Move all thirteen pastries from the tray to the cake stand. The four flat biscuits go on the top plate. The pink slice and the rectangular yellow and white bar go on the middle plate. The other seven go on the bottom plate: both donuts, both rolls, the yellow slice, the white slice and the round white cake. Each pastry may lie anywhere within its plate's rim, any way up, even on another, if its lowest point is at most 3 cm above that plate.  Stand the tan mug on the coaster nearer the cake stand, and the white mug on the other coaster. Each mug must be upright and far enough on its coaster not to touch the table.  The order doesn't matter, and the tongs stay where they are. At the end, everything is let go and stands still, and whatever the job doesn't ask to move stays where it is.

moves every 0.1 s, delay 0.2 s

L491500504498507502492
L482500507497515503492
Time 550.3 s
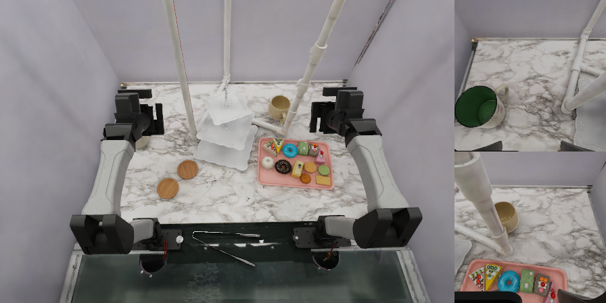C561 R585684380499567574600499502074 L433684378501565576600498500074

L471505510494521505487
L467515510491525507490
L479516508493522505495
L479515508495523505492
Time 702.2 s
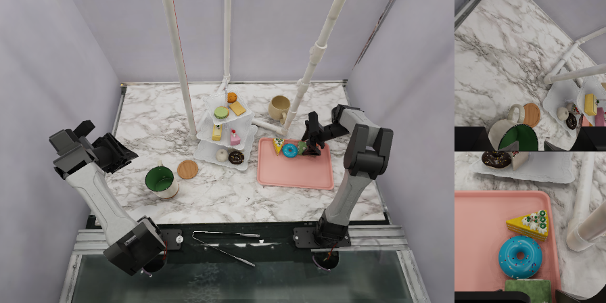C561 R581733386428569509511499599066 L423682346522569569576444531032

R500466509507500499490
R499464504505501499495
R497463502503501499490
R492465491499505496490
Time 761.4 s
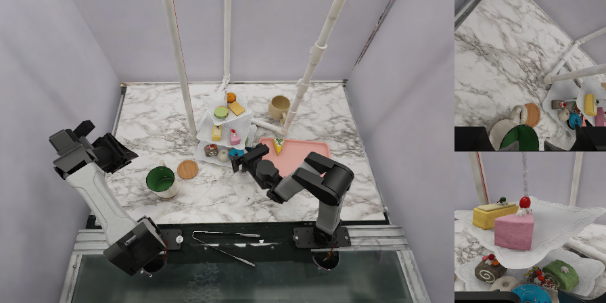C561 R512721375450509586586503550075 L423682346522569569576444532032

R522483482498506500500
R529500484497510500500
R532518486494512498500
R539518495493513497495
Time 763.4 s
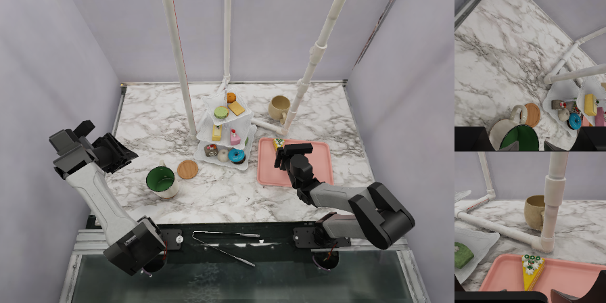C561 R558723374492529595600502508056 L423682346522569569576444532032

R499500512500501498500
R499499512500501498500
R499499512500501498500
R499497512
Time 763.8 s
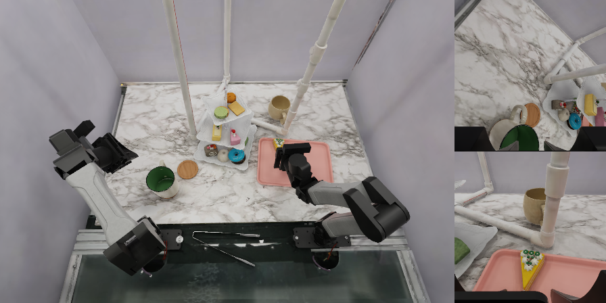C561 R558726374492532594600501508056 L423682346522569569576444532032

R499494511
R499492510
R499491510
R499491510
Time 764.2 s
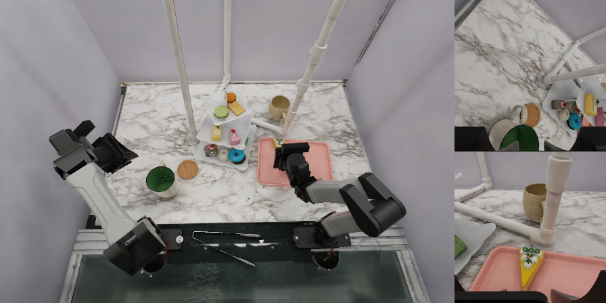C561 R558728375493534594600500507056 L423682346522569569576444532032

R499491510
R499494508
R500498504
hold
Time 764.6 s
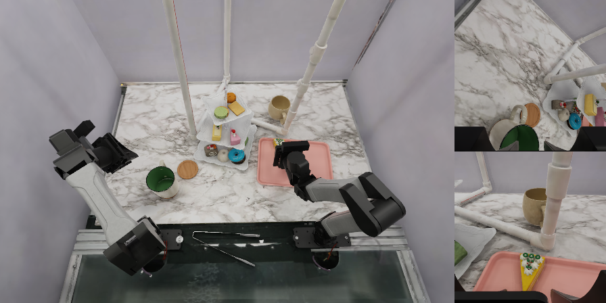C561 R558726377493532594600500507056 L423682346522569569576444532032

hold
hold
hold
hold
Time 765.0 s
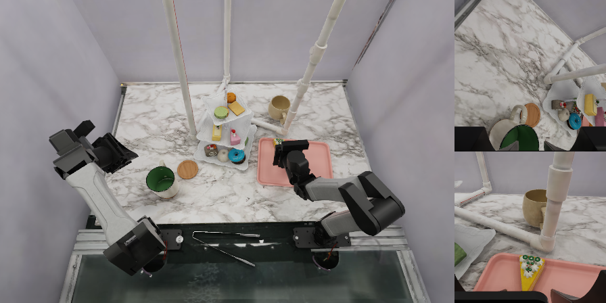C561 R558726378494532594600499507056 L423682346522569569576444532032

R500506509499499500500
R500512517
R499516519497498499500
R497515515498498499500
R497511512
R497508510
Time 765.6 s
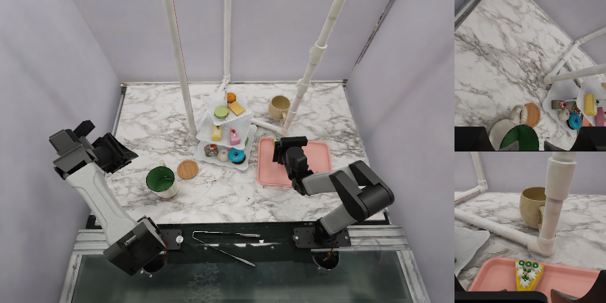C561 R559729383495533594600499506056 L423682346522569569576444532032

R499508507
R498506507500499501500
R499506506
R499507506
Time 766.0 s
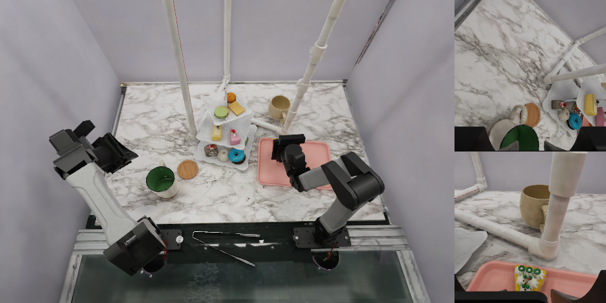C561 R558732387494533594600499507056 L423682346522569569576444532032

R499507505
R498505504
R498503501
R499502500
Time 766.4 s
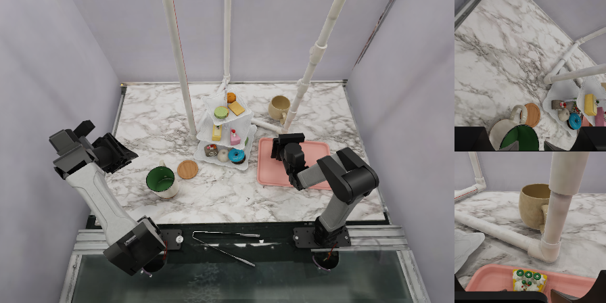C561 R558733389494533594600500507056 L423682346522569569576444532032

hold
R499502499
R499502499
hold
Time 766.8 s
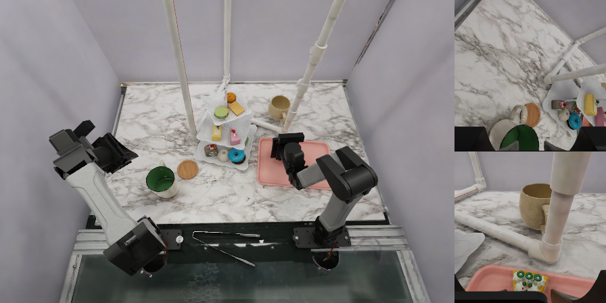C561 R558734390493533594600500507056 L423682346522569569576444532032

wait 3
R500500499500501500495
R500500499500501500495
R500500499500501500490
R500500499500501500490
R498491500502500501490
R495482501505500502490
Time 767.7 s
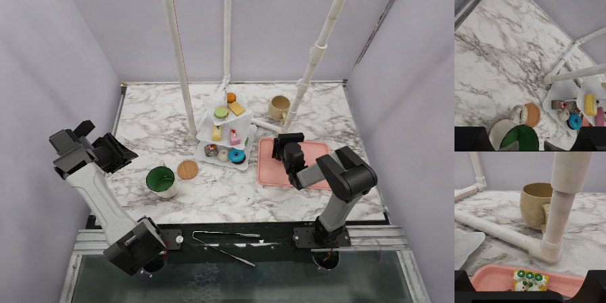C561 R558734390493533594600500507041 L423682346522569569576444532032

R495472500505500503490
R495464498506501503490
R494454494505499503490
R492450490503497503490
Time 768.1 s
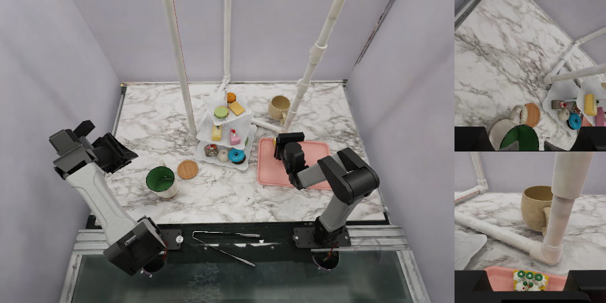C561 R557731390492532595600500508027 L423682346522569569576444532032

R487459497501489503490
R480469506501481505495
R475487509499475504495
R477498507497472502495
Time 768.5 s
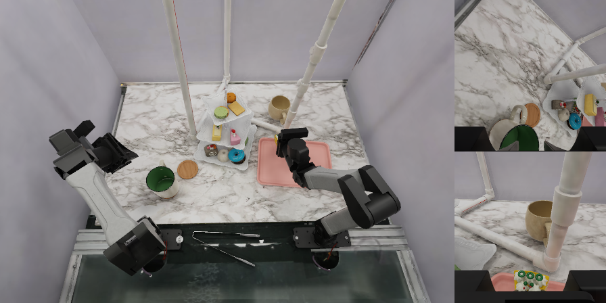C561 R556720387488532594599501513025 L423682346522569569576444532032

R475505505497469502505
R474510503497468502500
R474511501499468503500
R473506502501468505500
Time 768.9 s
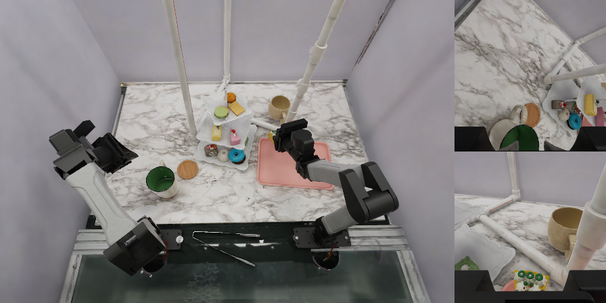C561 R551720391465534587593505535025 L423682346522569569576444532032

R473501503504470507500
R473498504506471508500
R473498503507473510500
R473499503506474511500
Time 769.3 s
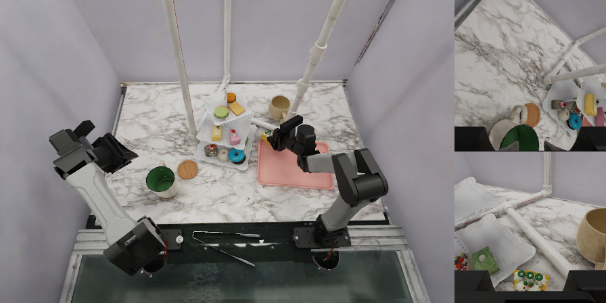C561 R545724394441531574580510560025 L423682346522569569576444532032

R467496503506475512500
R461491503507476512500
R458485505508479512500
R458482506507483512500
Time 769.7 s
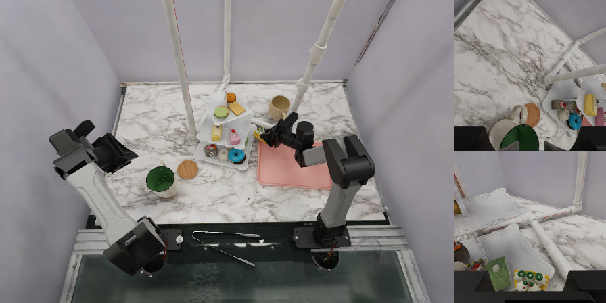C561 R536723398422516560562510578025 L423682346522569569576444532032

R462485504505486510500
R469501504502492506500
R476514505500496504500
R479520506499499502500
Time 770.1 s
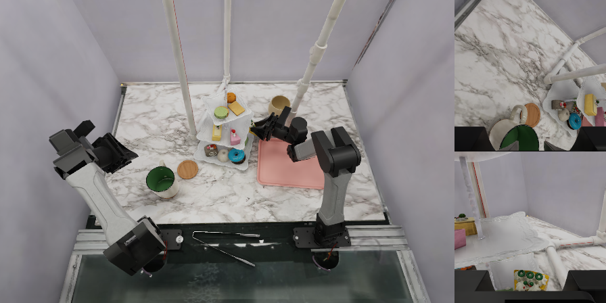C561 R525718403412500548548505587025 L423682346522569569576444532032

R486515504
R489510504
R491507505
R490509504500501501500
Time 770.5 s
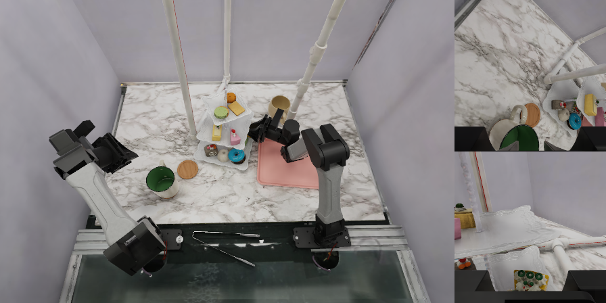C561 R520724404411498545545506589025 L423682346522569569576444532032

R491511502
R491510502
R493506502
R497503503
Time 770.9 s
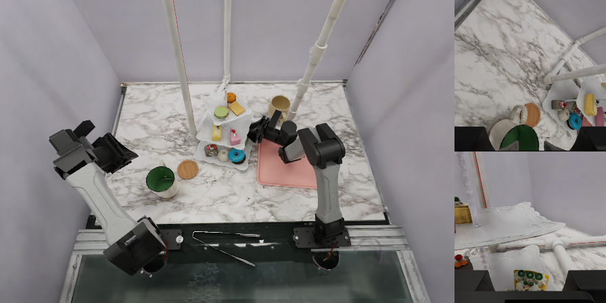C561 R518726405411498545545505589025 L423682346522569569576444532032

R501501503500501500500
R503499504
R502500504
R500500502
R501500502
R501501502
R501501502
R501500502
R501501502
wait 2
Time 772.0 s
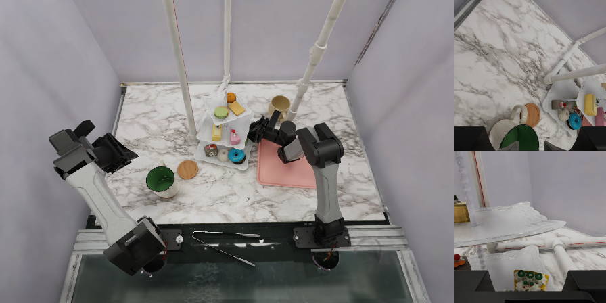C561 R517727406411497545545504589025 L423682346522569569576444532032

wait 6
R500500500501500500522
R500500500501500500522
R502491498501500500514
R505482496501501501500
R508475492501500501500
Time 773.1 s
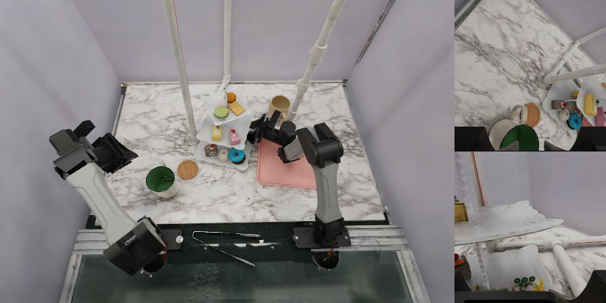C561 R517727406411497545545504589048 L423682346522569569576444532032

R510467488502498501500
R518460483504498499500
R524458479505498497500
R529474473507498495500
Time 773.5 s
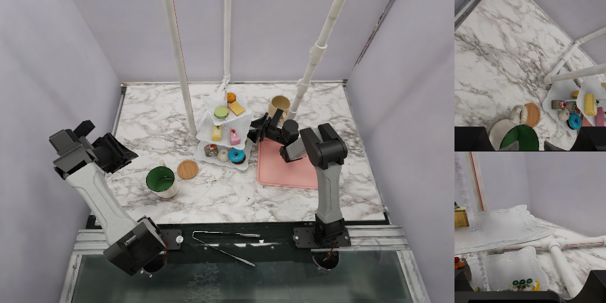C561 R520723406412498547546505588047 L423682346522569569576444532032

R530489469509499493500
R531506465507499491500
R519505473506498493500
R521498477508497492500
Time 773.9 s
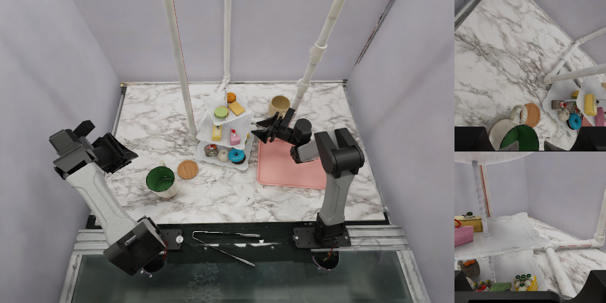C561 R531718400412501548548500588047 L423682346522569569576444532032

R527496477509498491500
R534496475509498491500
R536489483510498491500
R535483490510497491500
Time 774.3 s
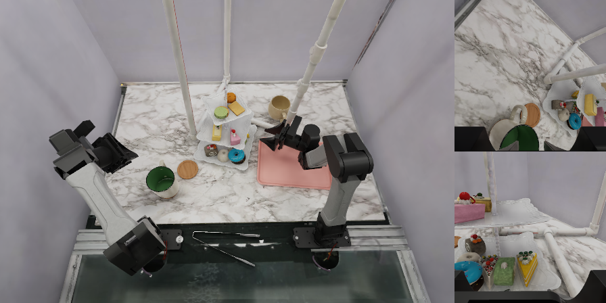C561 R540721394413507550549495587047 L423682346522569569576444532032

R532477495511496491500
R533477495511496491495
R534476498511496490495
R524475500513496492490
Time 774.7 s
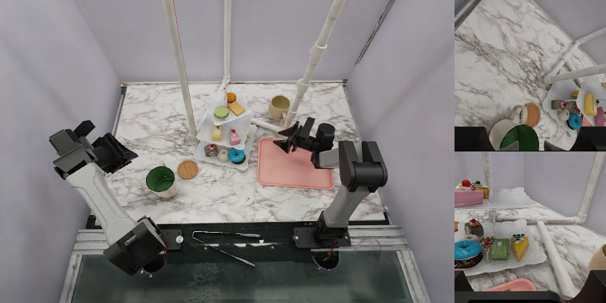C561 R553721391415516551550493586045 L423682346522569569576444532032

R524474506514496492493
R528477507511496491500
R534484515508498491500
R534487525509498490500
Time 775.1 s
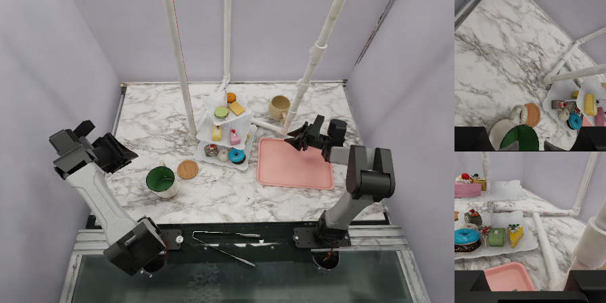C561 R563720391416523550550492586032 L423682346522569569576444532032

R525490525509497491500
R521497528506498491500
R520498531503499490500
R523495538502500489500
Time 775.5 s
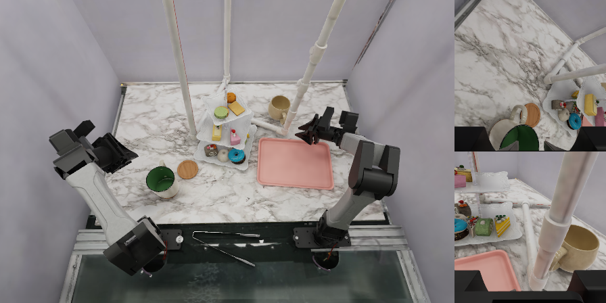C561 R574718397419529550549489586033 L423682346522569569576444532032

R520495530504501490500
R515495533504500490500
R509497535500499491500
R506497540500499490500
